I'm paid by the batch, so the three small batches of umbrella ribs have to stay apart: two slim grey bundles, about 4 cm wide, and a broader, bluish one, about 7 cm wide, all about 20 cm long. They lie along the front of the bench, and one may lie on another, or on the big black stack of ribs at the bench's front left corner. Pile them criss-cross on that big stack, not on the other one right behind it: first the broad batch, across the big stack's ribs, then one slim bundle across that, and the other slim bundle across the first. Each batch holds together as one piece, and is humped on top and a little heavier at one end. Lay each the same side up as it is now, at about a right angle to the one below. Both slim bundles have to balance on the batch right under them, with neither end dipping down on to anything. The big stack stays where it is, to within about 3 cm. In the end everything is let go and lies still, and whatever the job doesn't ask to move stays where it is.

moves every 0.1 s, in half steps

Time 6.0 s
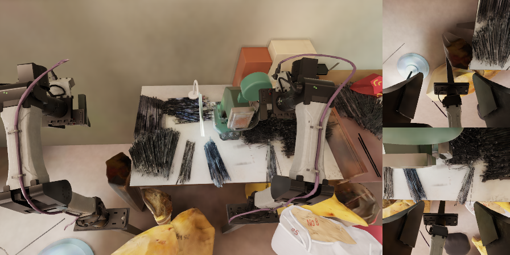C558 R574651356498587549600500504087 L397654349501590544600496505087

L518504497498510501500
L535508492496522501500
L558516485494534500500
L571518479492544500500
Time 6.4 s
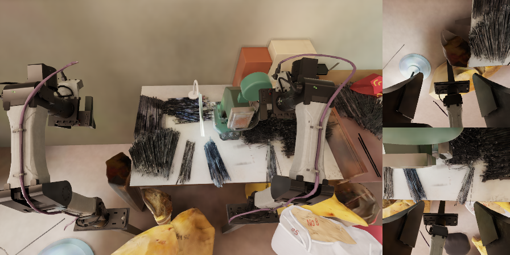C558 R574651356498587549600500504087 L403657349505591541600497495087

L578514475494550502500
L583510469496554501500
L582508466496554499500
L582510466496554499500
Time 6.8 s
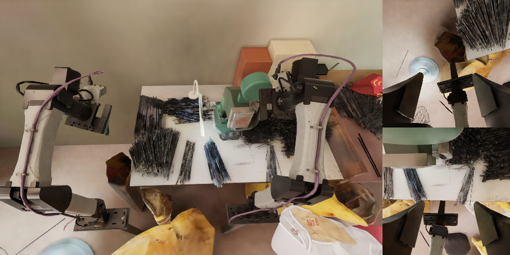C558 R574651356498587549600500504087 L414660347512593536596498472087

L582510466494554500500
L583514463492554500500
L581512464492554500500
L579518464490554503500
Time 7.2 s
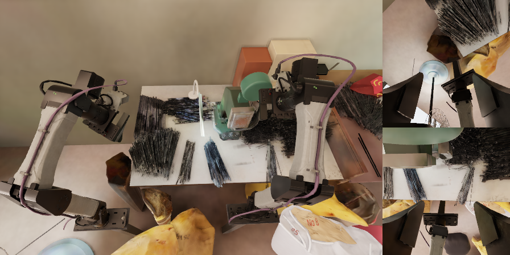C558 R574651356498587549600500504087 L429662344520594529583499444087

L577520465488554503500
L578526467487554504500
L576528469487552506500
L576528469487554506500
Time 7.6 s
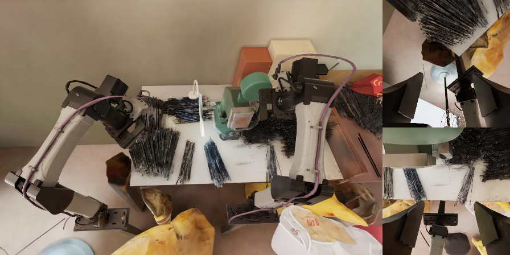C558 R574651356498587549600500504087 L443665340524595520564500423087

L576526469490554507500
L575524472490554507500
L576520474492554507500
L575514478493552506500
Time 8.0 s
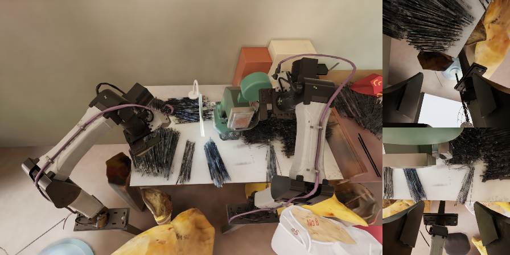C558 R574651356498587549600500504087 L455670336523597509541498409087

L575510478495552506500
L575508478495554506500
L574510476495554506500
L572512475496554507500
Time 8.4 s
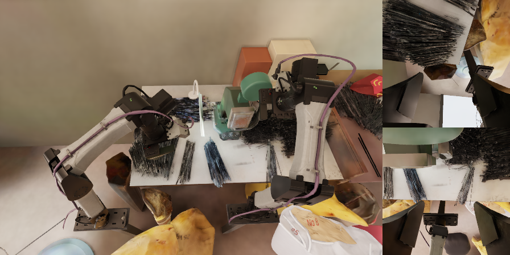C558 R574651356498587549600500504087 L470673334522598503515500401087

L567514472495554510500
L564514471495556512500
L562516471497556511500
L560516470500556513500
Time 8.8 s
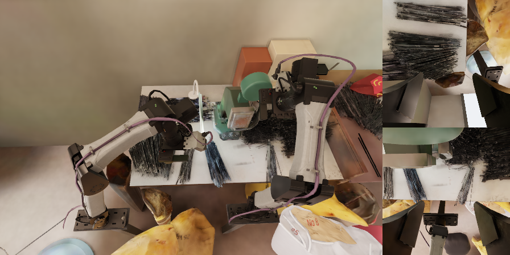C558 R574651356498587549600500504087 L484676331520598498488501401087

L556516471501554510500
L557516475505554509500
L555518480505554509500
L554520486507554510500
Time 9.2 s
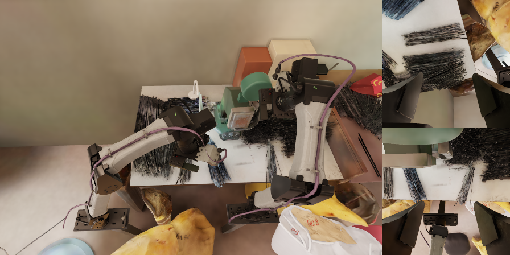C558 R574651356498587549600500504087 L497679328519598497462504408087

L552526493509554510500
L549530498510554512500
L548534507510554512500
L552536514512556511500
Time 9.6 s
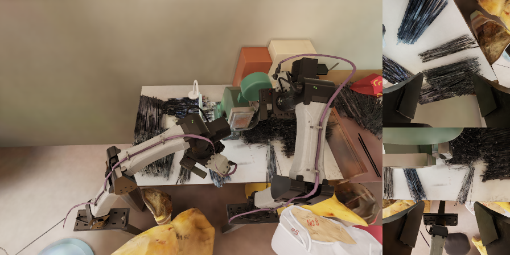C558 R574651356498587549600500504087 L507683328518598499443509419087

L545542518512556513500
L542544521512556513500
L538546524514556513500
L540548528515556510500
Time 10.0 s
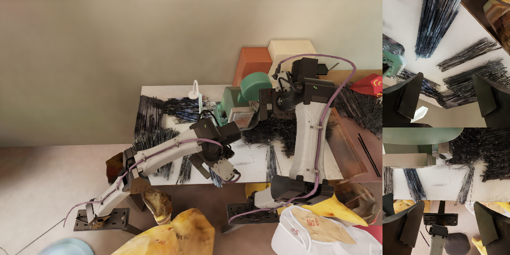C558 R574651356498587549600500504087 L517690332516599501424513436087

L544550529517558508500
L558550533520558503500
L562556534520556503500
L557556531518548503500
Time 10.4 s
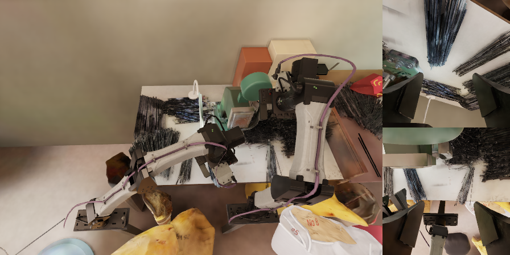C558 R574651356498587549600500504087 L525700337514599505409515461087

L547552526515542502500
L532536518511532503500
L519534509506522505500
L509540503502514508500
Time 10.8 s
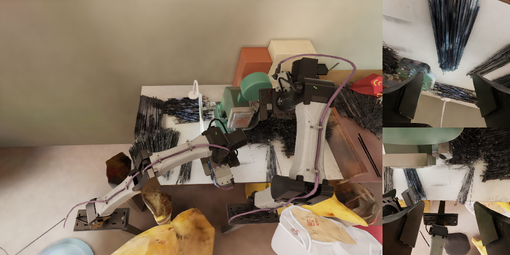C558 R574651356498587549600500504087 L529704339515599508405517474087

L504544501500510508500
L502540499498508509500
L498540499499506511500
L497540497499506511500
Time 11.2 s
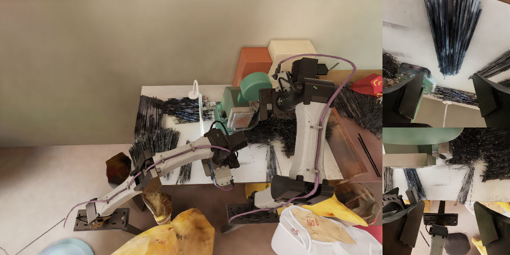C558 R574651356498587549600500504087 L530709340513599508404515476087

L498536499498504509500
L499532496498506509500
L497534497498504509500
L495530497498504509500
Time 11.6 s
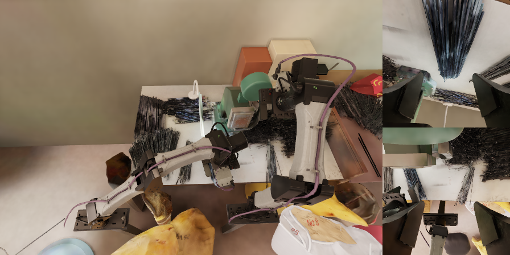C558 R574651356498587549600500504087 L531711340513599508404514476087

L495522497498504509500
L494518495498504507500
L496516495498504507500
L494514495498504507500
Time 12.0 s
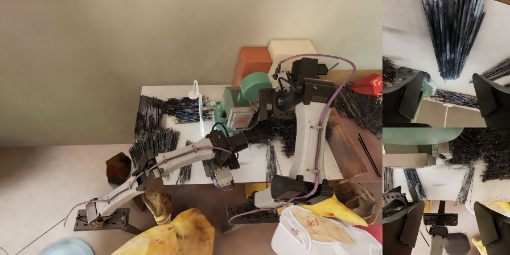C558 R574651356498587549600500504087 L531712340512599508404514476087

L494514495498504507500
L493514496498504507500
L492512494498504507500
L492512494498504507500
L492512494498504507500
L492512494498504507500
L493512496498504507500
L492512494498504507500
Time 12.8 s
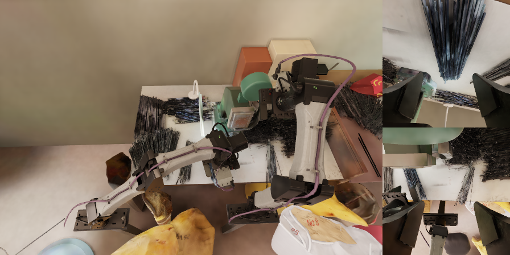C558 R574651356498587549600500504087 L531712340512599508404514477087

L492510494498504507500
L493508496500502506500
L492508494500502506500
L492508494500502506500
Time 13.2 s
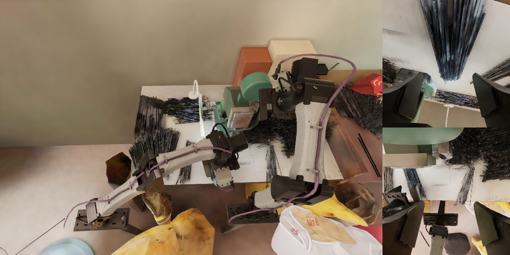C558 R574651356498587549600500504087 L531713340512599508403513478087

L493508496
L493508496
L491508497
L493506496
L493506496
L493506496
L491506497
L491504497
L493504496
L493504496
L492526494496500507500
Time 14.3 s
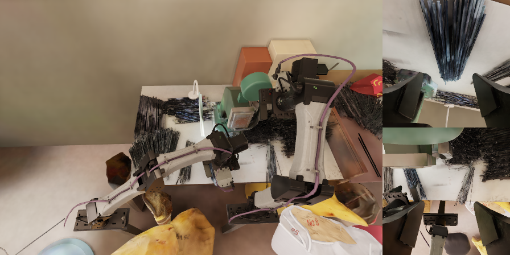C558 R574651356498587549600500504087 L531713340511599508403513478087

L491542492495500510500
L491546492495500512500
L492548494495500512500
L494542493497498509500
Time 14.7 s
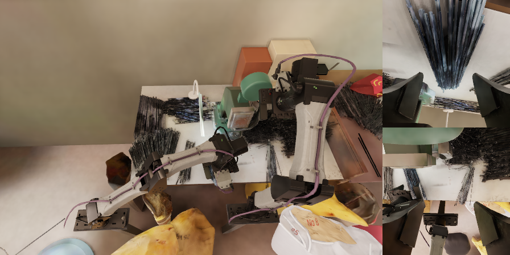C558 R574651356498587549600500504087 L531720340507600506403508478087

L494530495498498507500
L495522497
L495520497
L495526497497498505500
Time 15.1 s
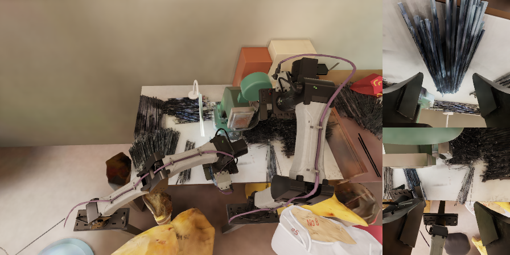C558 R574651356498587549600500504087 L531722339506600506403507478087

L495530497497498505500
L498528499
L500522500
L500518500
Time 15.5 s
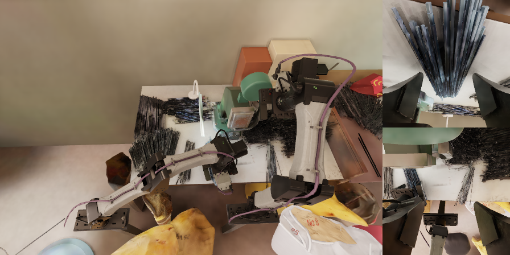C558 R574651356498587549600500504087 L530725339504600505403505478087

L498518499
L496516499
L495516497
L495516497
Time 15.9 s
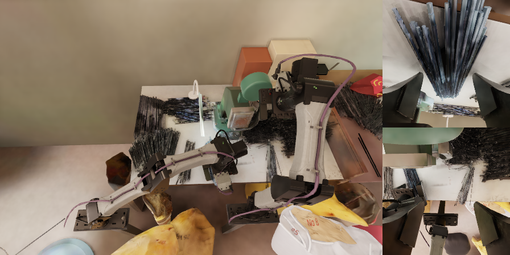C558 R574651356498587549600500504087 L531725339505600505403506478087

L495516497
L495514497
L495514497
L495514497
L495514497
L495514497
L495514497
L495514497
L495514497
L495514497
L498506499499500502491
L501500502500500500491
L501500502500500500460
